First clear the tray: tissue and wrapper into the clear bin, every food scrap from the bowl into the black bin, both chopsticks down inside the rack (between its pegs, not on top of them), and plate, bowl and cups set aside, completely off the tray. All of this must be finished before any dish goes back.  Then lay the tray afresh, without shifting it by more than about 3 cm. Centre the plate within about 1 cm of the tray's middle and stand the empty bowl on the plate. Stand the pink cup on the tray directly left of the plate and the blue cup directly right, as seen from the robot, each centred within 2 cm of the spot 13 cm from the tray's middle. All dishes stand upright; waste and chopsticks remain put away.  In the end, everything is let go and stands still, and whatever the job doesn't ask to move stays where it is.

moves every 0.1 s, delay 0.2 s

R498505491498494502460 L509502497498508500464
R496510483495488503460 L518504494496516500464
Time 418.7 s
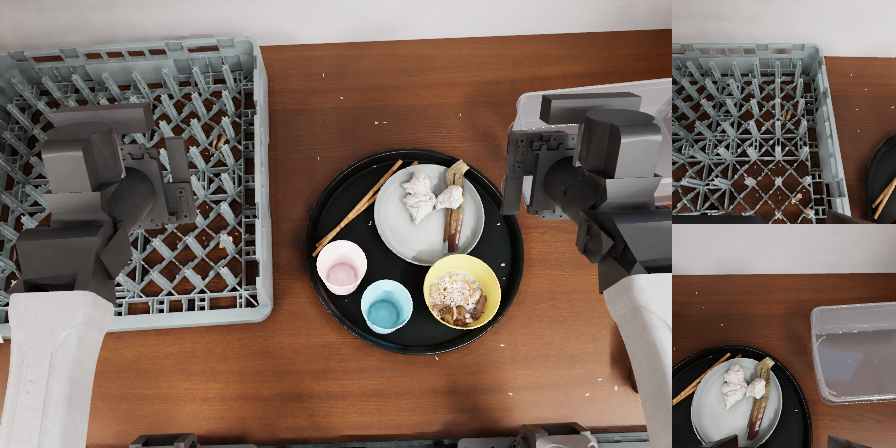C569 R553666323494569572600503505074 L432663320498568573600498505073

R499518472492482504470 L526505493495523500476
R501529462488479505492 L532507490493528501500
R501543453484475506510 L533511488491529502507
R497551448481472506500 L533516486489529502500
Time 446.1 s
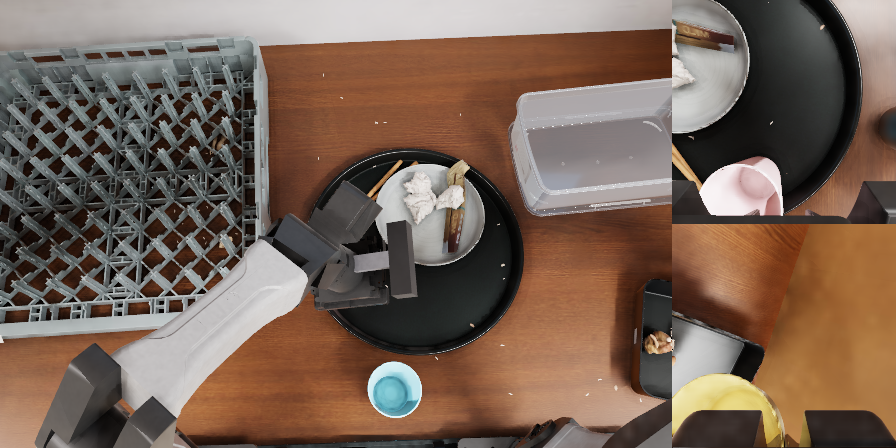C569 R651684282574565518558425532002 L491702298538592508505507400038

R450502512503483532499 L503528499497499501500
R456500509502486525499 L503523500
R452493509502486523499 L504519500498500500462
R450484510503484522499 L505515501499500500462
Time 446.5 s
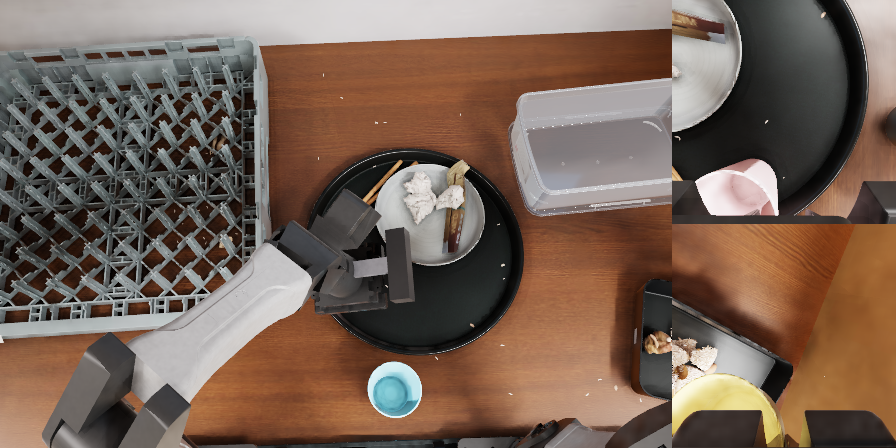C569 R646687284553581525573442536002 L491708298538592507505505400038

R446481514503482524499 L505514500499500500477
R444480517503481525499 L504514499
R441486515503482527499 L504514498
R439493513501482529499 L504514498
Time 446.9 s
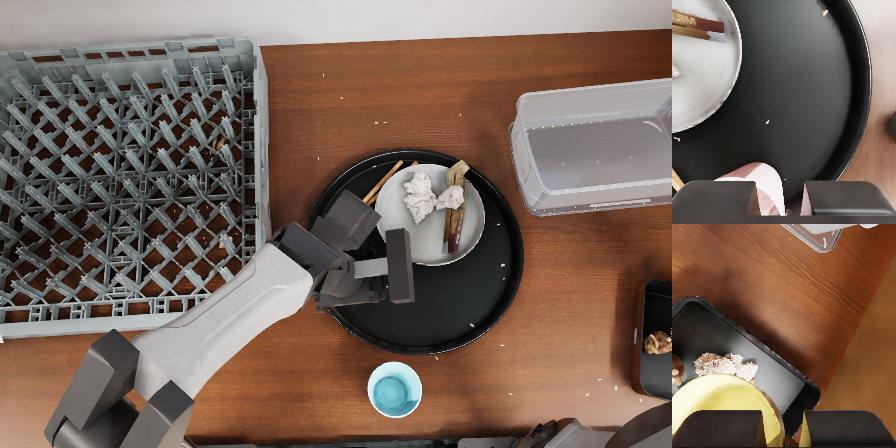C569 R636685287533590530578456546002 L491708298538592508505506400004

R438502512499483530499 L503514498
R439508512498484531499 L503514499
R441510511498486530499 L499501493496499502496
R444509510499488529499 L494487488494499504496
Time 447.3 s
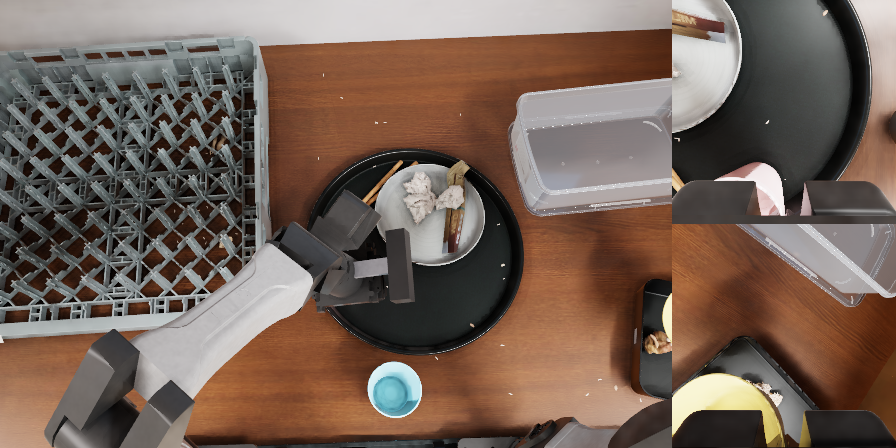C569 R624683292509593535577471557002 L491708298538592508505506400004

R451505509500490526499 L491479485493500505496
R451507509500491526499 L492468486494500504496
R450511510499491526499 L494461488496500502496
R456508508499493523499 L497466491
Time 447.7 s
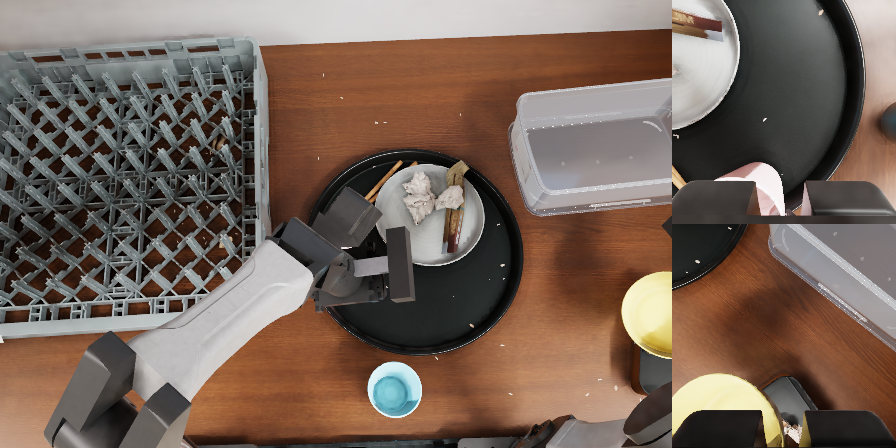C569 R611689296484594531574491567002 L490705297536593505505503400004

R455511508498494523499 L501465498500500499496
R454513507497495525499 L504467502501500499496
R456513506497495523499 L505470504
R459519508497495522499 L506475507502500498496
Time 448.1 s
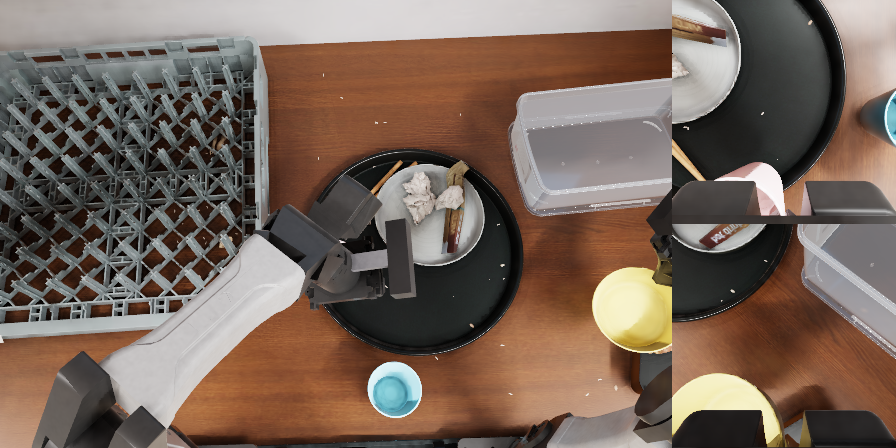C569 R602694299465590527569505572002 L489695296535594504505502400004

R464523511498495519499 L505481507502500498496
R471518508498497515499 L504489505
R478521506499498512499 L503493504
R486523507502500508499 L503495503
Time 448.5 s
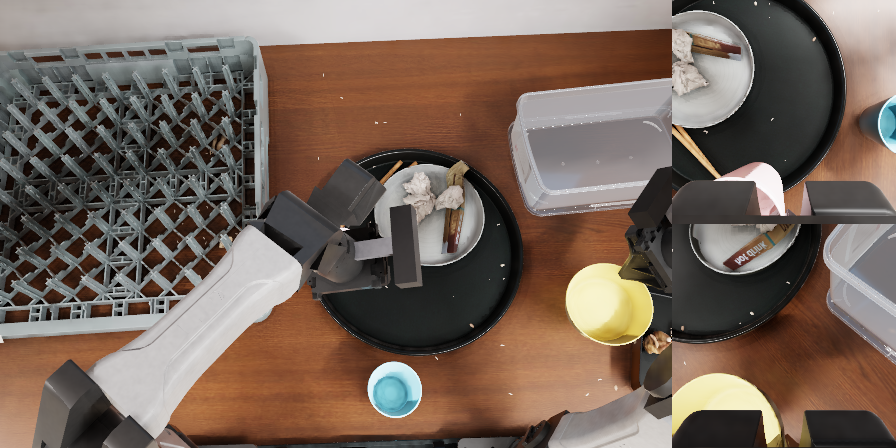C569 R593704303449584519561520576002 L490688298537593506505505400004

R490523507503501506499 L502497502
R492521507503501505499 L503497503
R492517507503501504499 L503496503
R493514507503501504499 L503496503
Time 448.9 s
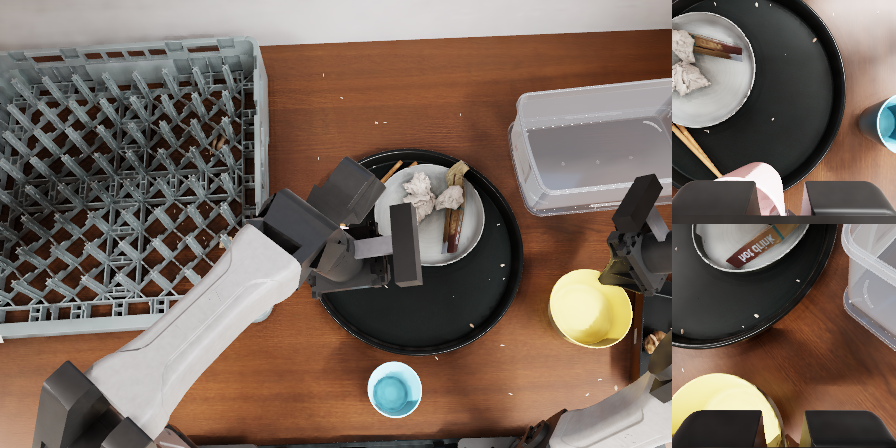C569 R591711303446583517560523576002 L490688298537593506505505400004

R490513503502501506499 L503496503
R488512500500501507499 L503496504
R489507500500501507521 L503496504
R490502501501501506521 L503497503
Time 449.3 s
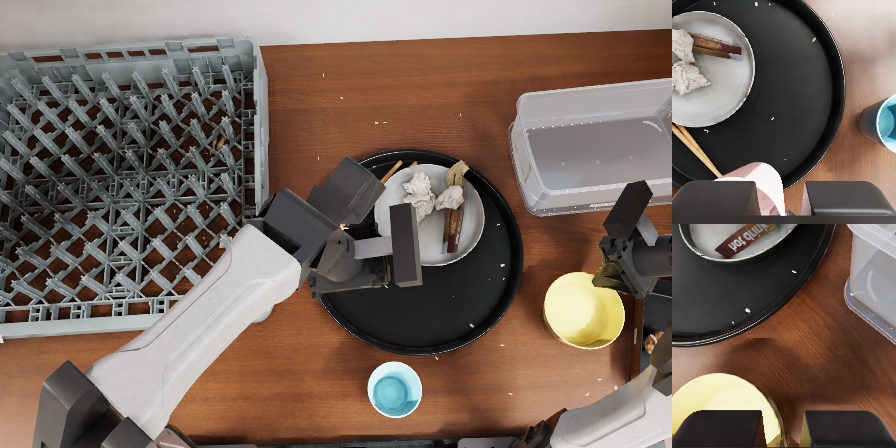C569 R591716303447583518560522577002 L490688298536593506505504400004

R491501501501501505517 L503499502
R491500501501501505500 L503499502
R491499502501501505500 L503499502
R492498502501501505500 L503499502
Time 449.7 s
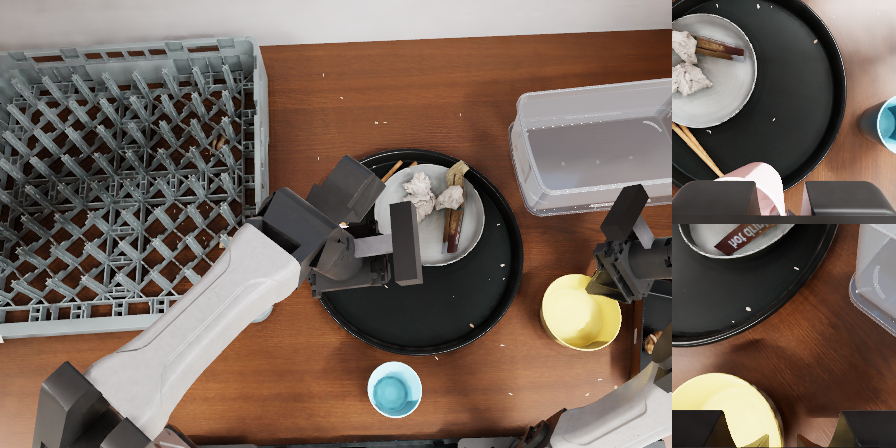C569 R590718303446582517560524577022 L490687298537593506505505400004

R491498502501501505500 L503499502
R491498502501501505500 L503499502
R491498502501501505500 L503500502
R491498502501501505500 L502501501
R492483502500503505500 L501502500
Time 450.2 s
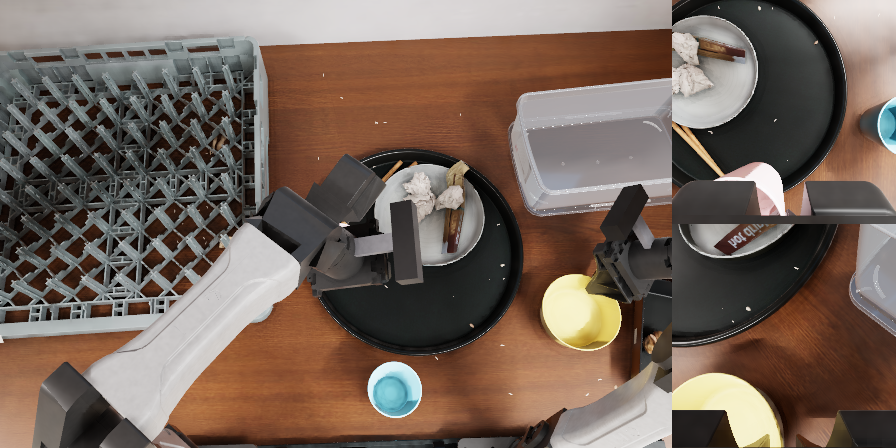C569 R590718303446582517560524577022 L491686298537592507505506400004

R494469502499505504500 L501503500
R497462503499505503500 L501502500
R493461503497509498500 L501503500
R487464501495512494500 L501503500
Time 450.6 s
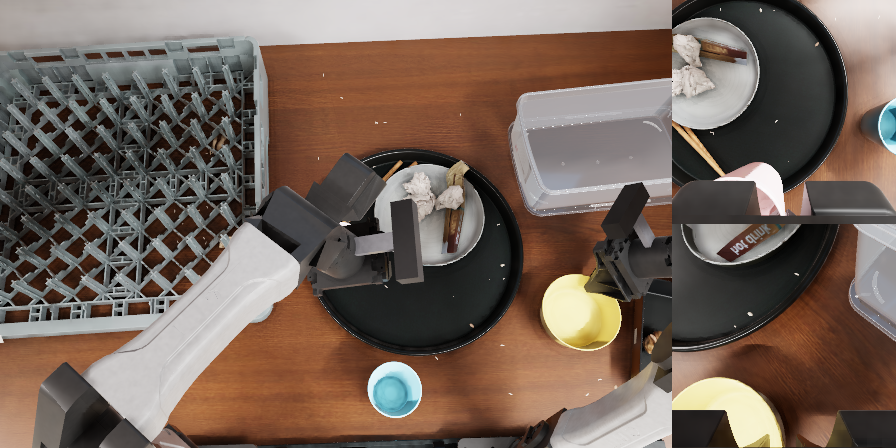C569 R590716304444581518560525576022 L491686298537592507505506400004

R472469501496511491500 L501503500
R464476500497510488500 L501503500
R466485499498509488500 L501503500
R469487502499509488540 L501503500
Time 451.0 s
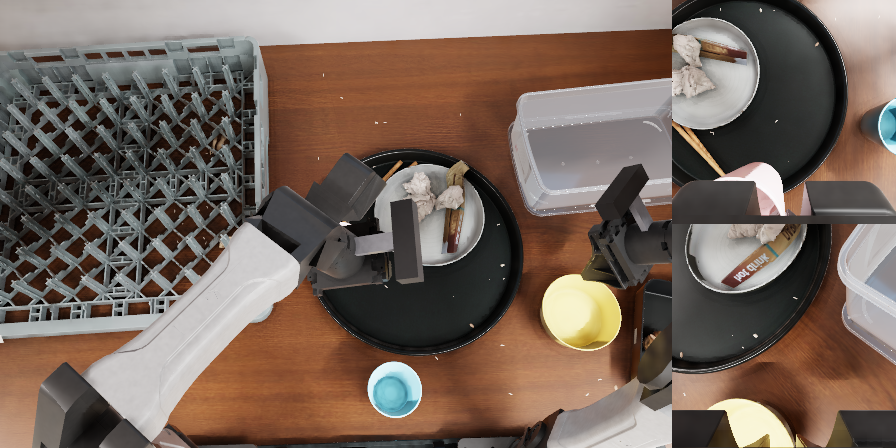C569 R583708306449584519565523572022 L491686298537592507505506400004

R472487505500509488540 L501503500
R469486505500509488530 L501502500
R479488503500508490509 L501502500
R482488510500508490500
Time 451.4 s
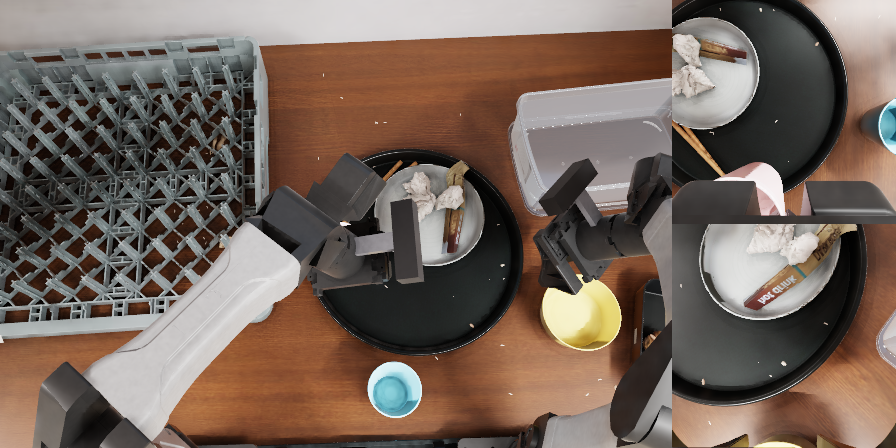C569 R569706305456588517568520571061 L491687299537593507505506400004

R482488516500507490500
R477487523500506489500
R481486523501505491500
R481485525499505490500
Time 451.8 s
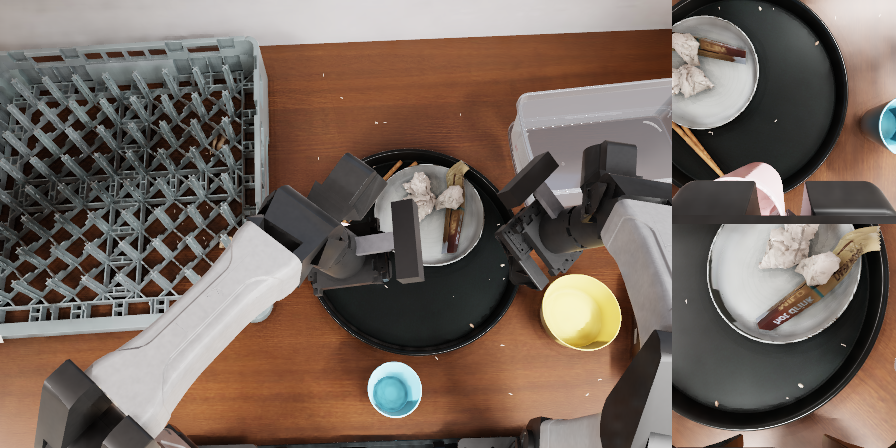C569 R557704308464592514569516571065 L491687299537593507505505400004

R479487522496505489500
R480487518494504489500
R477487517494503490500
R481488517494504490500
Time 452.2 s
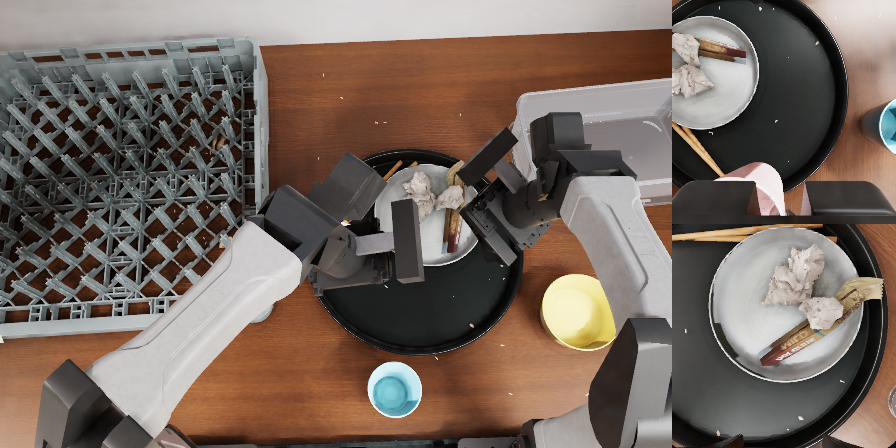C569 R549701316470594515568510572065 L491687299537593507505505400004

R485489520495504489500
R487490519497503491500
R491491515497503492500
R496492511497503493500
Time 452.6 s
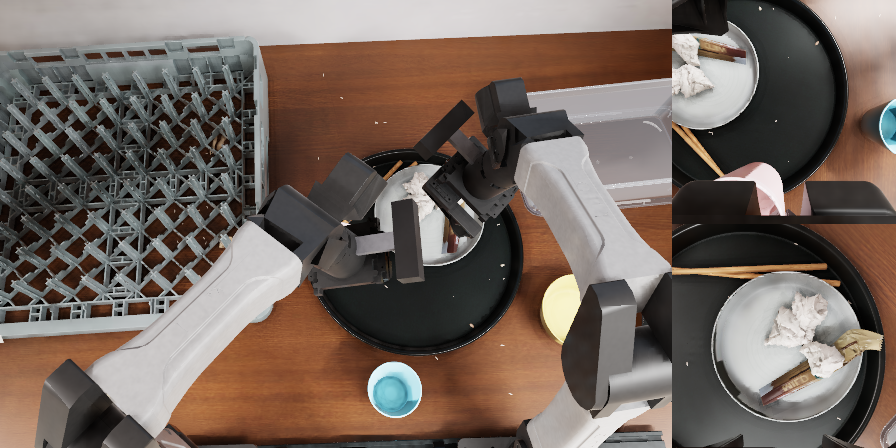C569 R538699326476596513567507574065 L491687299537593507505505400004

R498492509498503494500
R501493504498503495500
R501494501498503496500
R502495502498502496500
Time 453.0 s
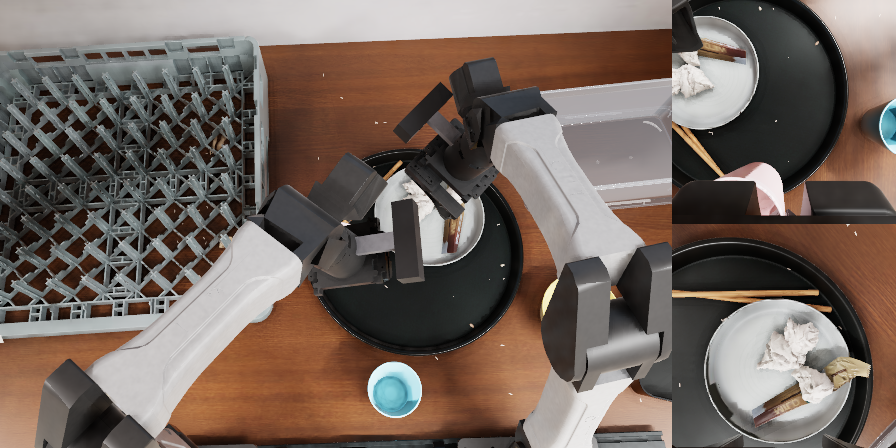C569 R535699331479597514566504575065 L491687299537593507505505400004

R501495503498502496500
R501495504499502496500
R501495503499502497500
R501495503499502497500
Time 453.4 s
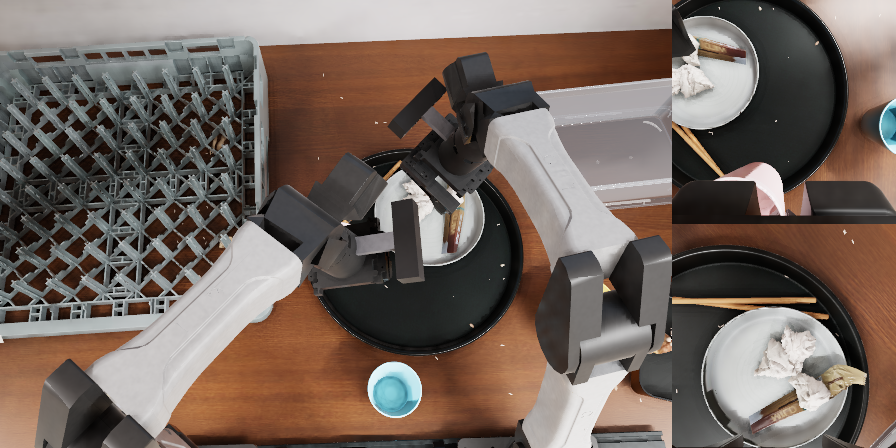C569 R534699333479597514566503575065 L491687299537593507505505400004

R502495502499502497500
R503495500499502497500
R504495498498502497500
R505495498498502497500
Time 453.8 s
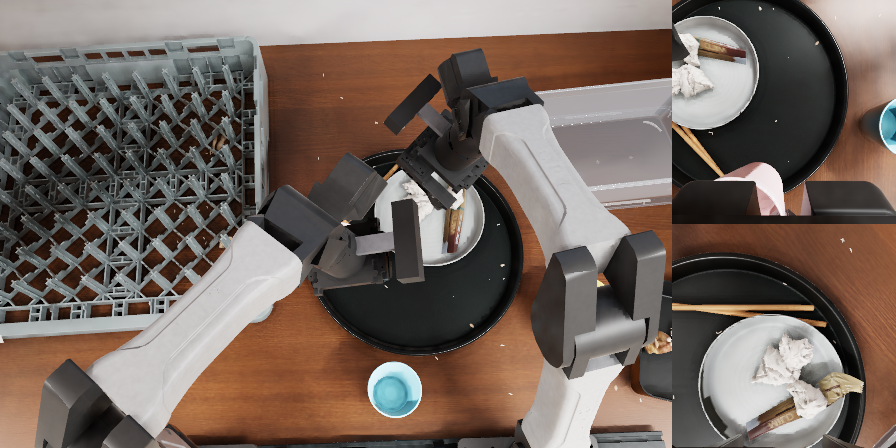C569 R533699335479597515565502576065 L491687299537593507505505400004

R505494498499503497500
R505495497498502497500
R505495497498502497500
R505494497498503497500
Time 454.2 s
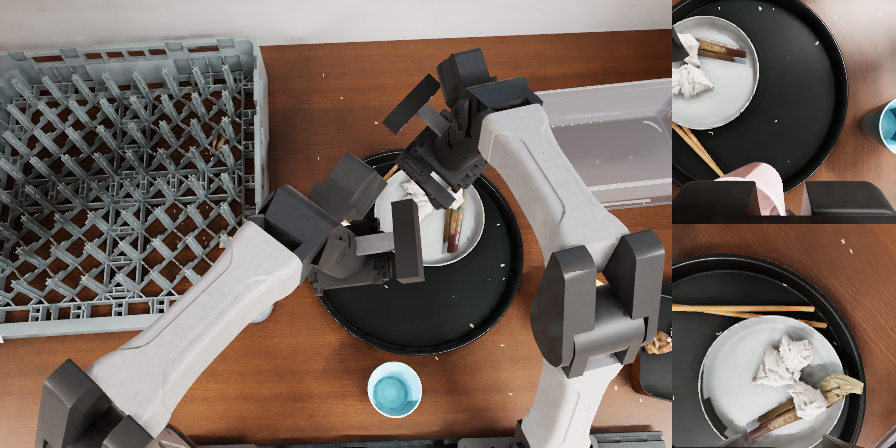C569 R532699335479597515565502576065 L491687299537593507505505400004

R505494497498502497500
R505494497498502497500
R505495497498503497500
R505495497498502497500
R505495497498502497500
R506495497498502497500
R505495496498503497500
R505495497498502497500
R505495497498502497500
R505495497498502497500
R505495497498503497500
R505495496498503497500
R505496497498502497500
R504497496498502498500
R504497497498502498500
R504497497499502498500
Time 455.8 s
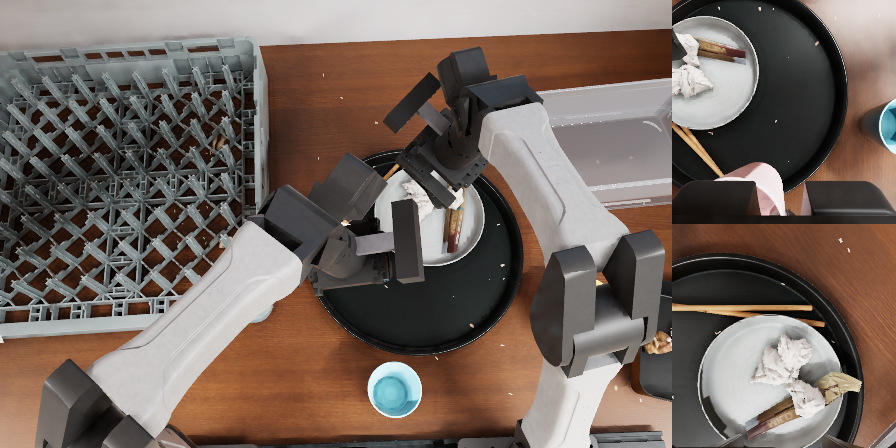C569 R533698335480597515566502575065 L491687299537593507505505400004

R504497497499502498500
R498504509502503498500 L500506496502498499496
R492512521505505498500 L500512492504497499496
R491513523506505499500 L499513491504497498496
R490518522506504499500 L492512482504496499496
R490518518505503499500 L487507479506496498496
R491521515503503499500 L483507475507495498496
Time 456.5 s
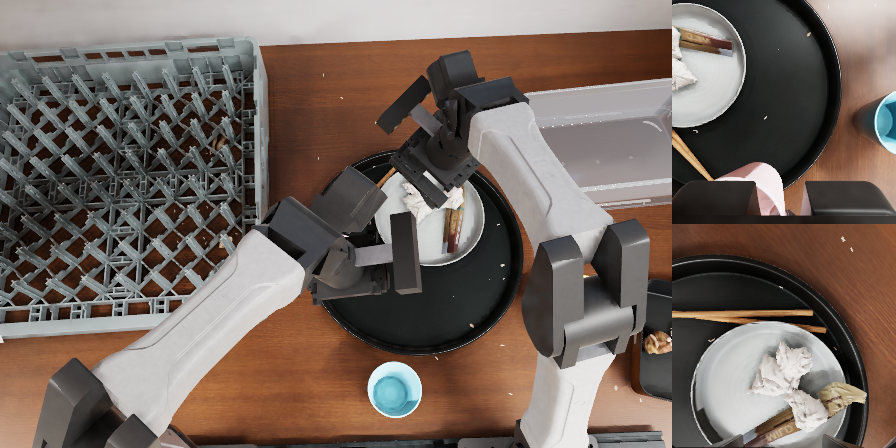C569 R531703337482597515567501575065 L490692295535593504504502400004

R493524510 L481510473506495500496
R496523506500502499500 L480512473505495500496
R499520504 L479515473505496501496
R500521504 L479516472506496500496
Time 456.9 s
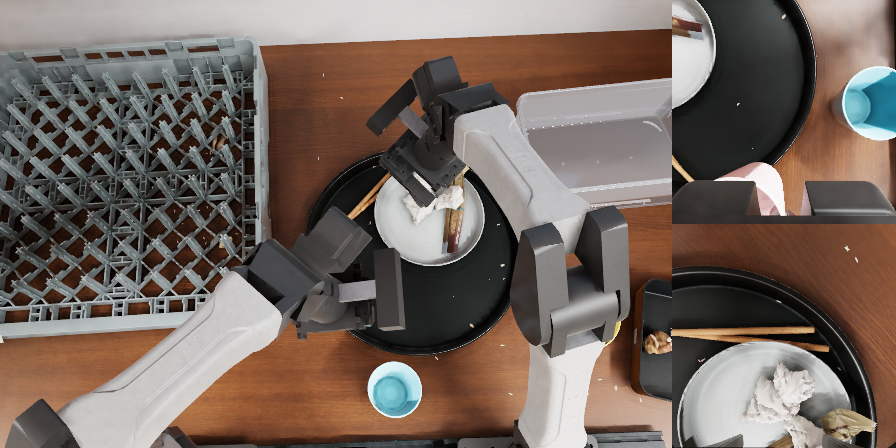C569 R527710340482597516567500574065 L484696283535594504504502400004

R500523503 L481516472506497499496
R500525503 L485516479506497499496
R500525502 L489516486506497498496
R501524501 L494516495507496498496
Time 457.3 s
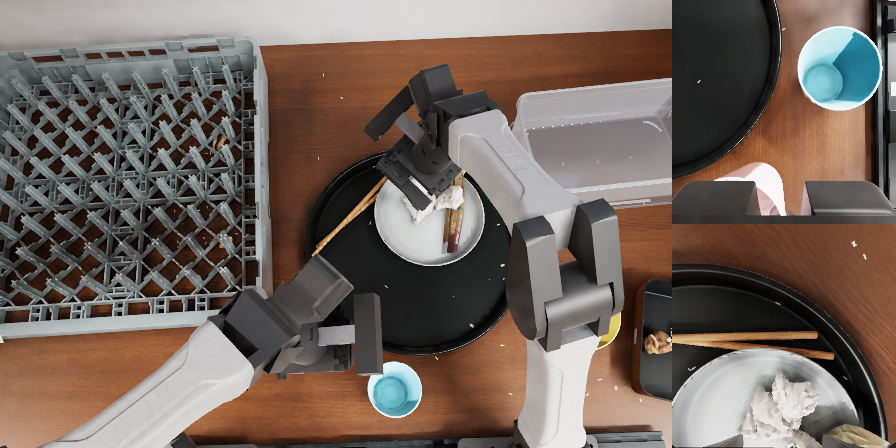C569 R527714341482597516567501574065 L478700273533594503503502400004

R501523501 L497517499507496498496
R502522499500502498500 L499518502506496498496
R503521498499502498500 L499521503505496499496
R502516499499502498460 L496522502503496501496
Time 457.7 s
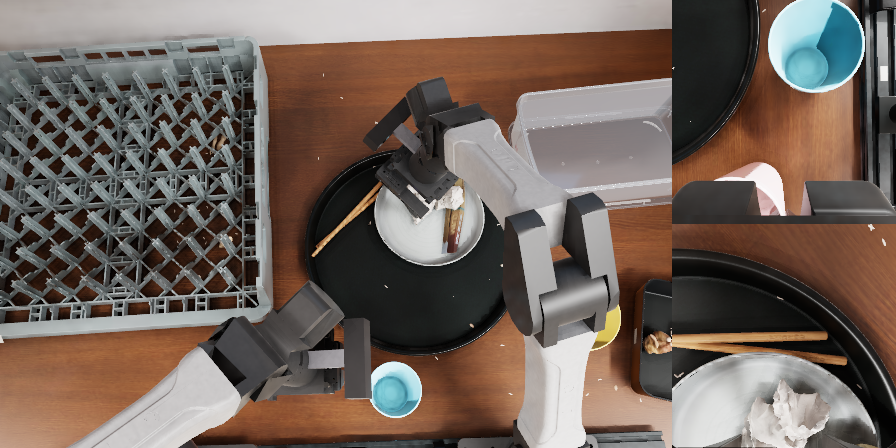C569 R527721340482597515567501574065 L475705268533594503502503400004

R503511499500502498460 L494522500502496502496
R502511497499502499460 L495517501502496502516
R502511497498502499460 L495515501502497502516
R502511497498502499460 L493515500501497503515
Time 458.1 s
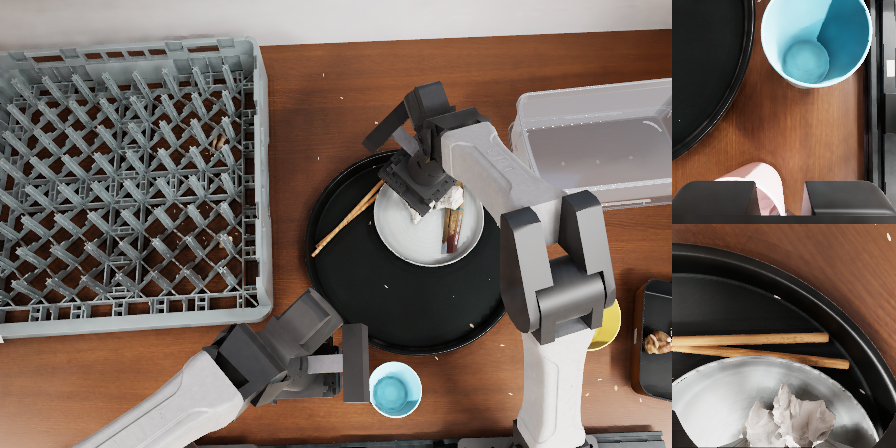C569 R527722340483597515567500574049 L475709268533594504503503400004

R502511497499502499460 L494511501502497502500
R502511497 L496509502503497501500
R502511497 L496508502503497501500
R502511497 L496508502503497501500
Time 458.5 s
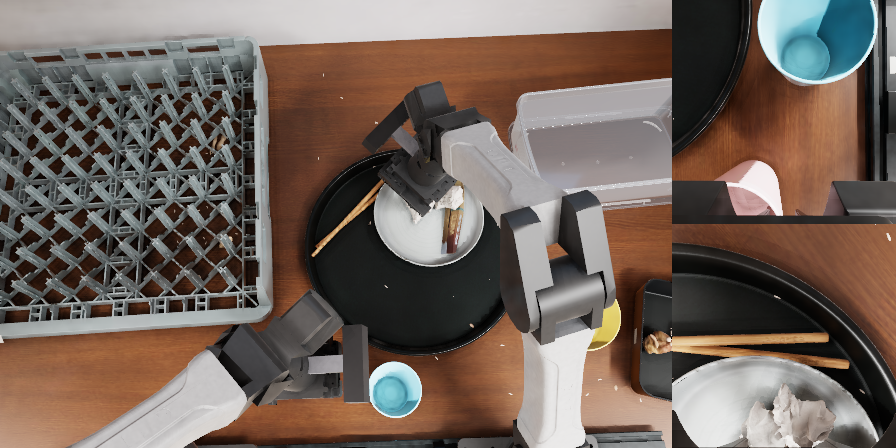C569 R527722340483597515567500574049 L474711267532595503503502400020

R502511497 L495508502502497501500
R502511497 L495508502502497501500
R502511496 L495508502503497501500
R502511496 L490495496501497503500
R502511496 L485482491499497505500
R502511497 L482477489498497506500
R504491489496501499490 L486465492500497504500
R506470482493501498490 L489461494501497503500
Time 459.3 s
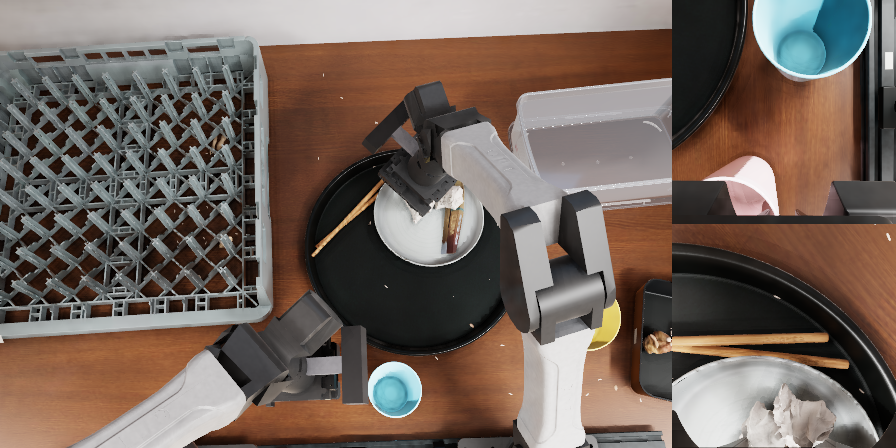C569 R527722340483597515567500574049 L473709266530595501503500400020

R506457482493501498490 L493458498503497501500
R505445484495501498490 L496457502504497500500
R503446493500501500490 L495468503504497500500
R502451496 L494480502503497501500
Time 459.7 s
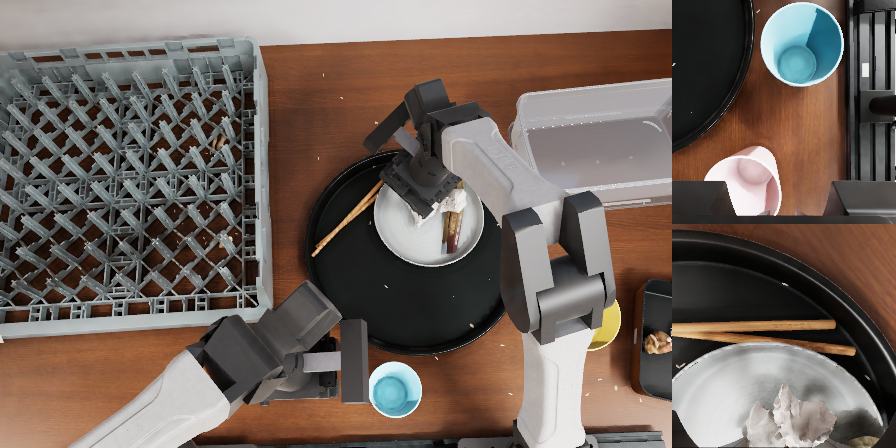C569 R528718338485598509567503574049 L474695266532595502502502400020

R501458498 L491490500502497502500
R501465499503501501490 L491493500502497502500
R501469498503501501490 L493492502503497501500
R501472497 L495492503504498500500
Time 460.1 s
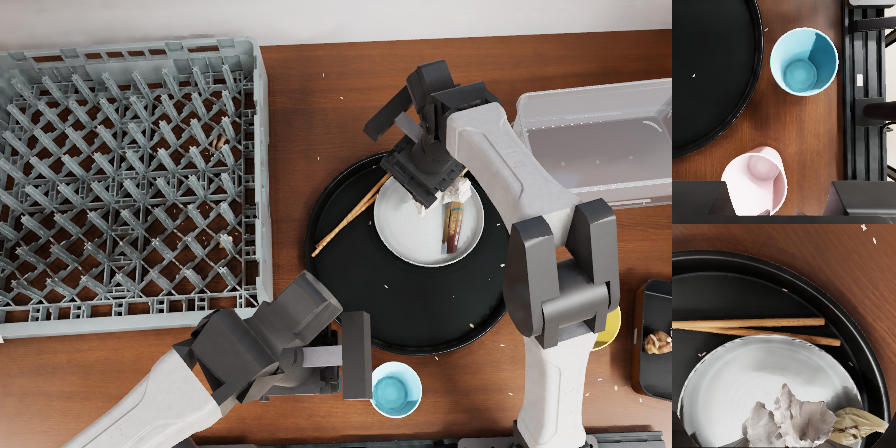C569 R528710339485598510567503574049 L474690267532595503502502400020

R500471501503501501490 L495494503504498500500
R498471505505500502490 L495496502503498500500
R498473507505500502490 L494496502503498501500
R499477503504500502490 L494496502503498501500
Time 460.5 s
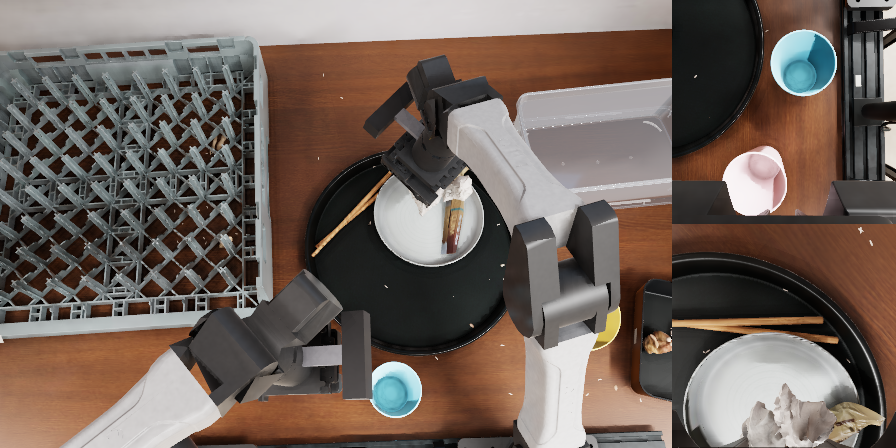C569 R528708338485598510567503574049 L475689267533594503502503400020

R500480501503500502490 L494496502503498501500
R500482499 L495497502503498500500
R500482498 L495497502503498500500
R500482498 L495497503503498501500
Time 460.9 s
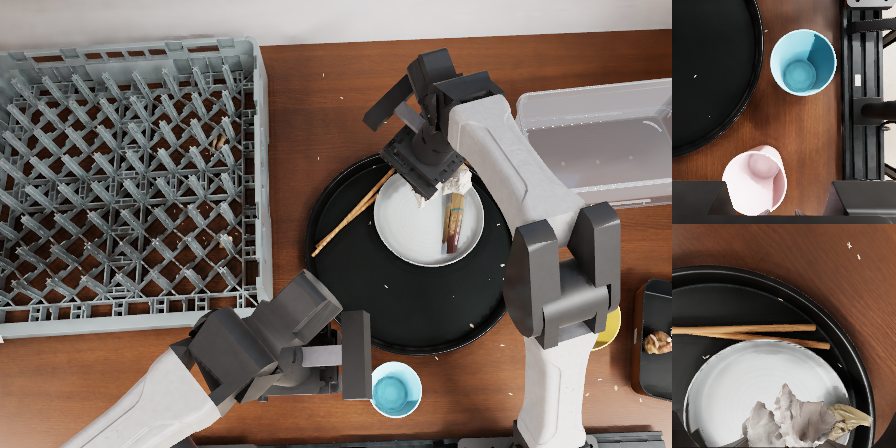C569 R528706340484598512567502574049 L474689267533594503502503400020

R500482498 L495497503504498501500
R500482498 L495497503504498501500
R500482498 L495497502503498500500
R500482499 L494497503503497500500
R500484500 L495497503503497500500
R499489501 L495497503504498501500
R499494501 L494497503504498501500
R500497500 L495497503503498501500
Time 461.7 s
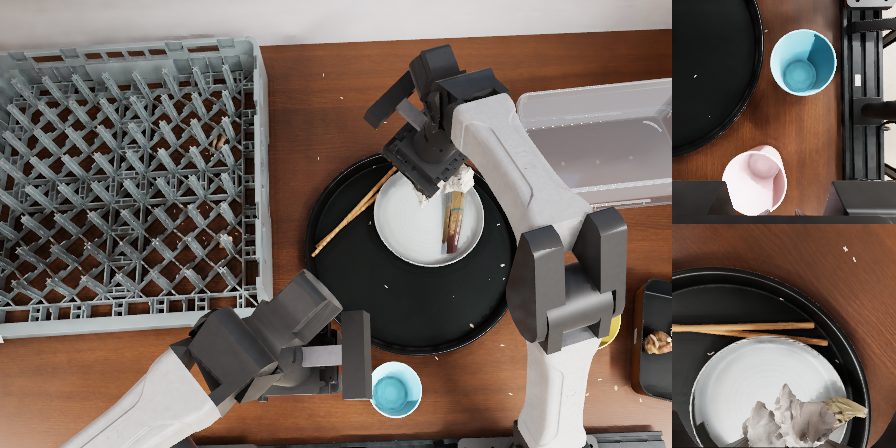C569 R528703340484598513567501574048 L474689267533594503502503400020

R500497500 L495497502503497500500
R499498500 L495497502503498500500
R500497501 L495497502503498500500
R499497500 L495497503503498501500
R499497500 L494497503504498501500
R499497501 L494497503504497501500
R499497501 L495497502503498501500
R499497501 L495497502503498500500
R499498501 L495497502503498500500
R499498501 L495497502503498500500
R500498501 L495497503504498501500
L494497503504497501500
R509492501499505503490 L495497502503498501500
R519486501498510506490 L496497502503498500500
R534476506500515507490 L496498501502498500500
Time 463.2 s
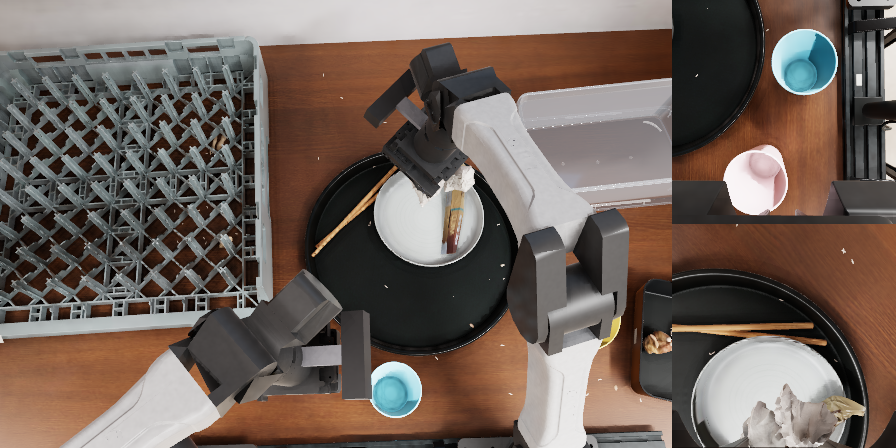C569 R528702339484598513567501574048 L474689267532595504503503400020

R549469512502519507490 L496498501502498500500
R551468514504520506490 L496498501502498500500
R545470513505518505490 L496498501502498500500
R537475510504516505490 L496498501502498500500
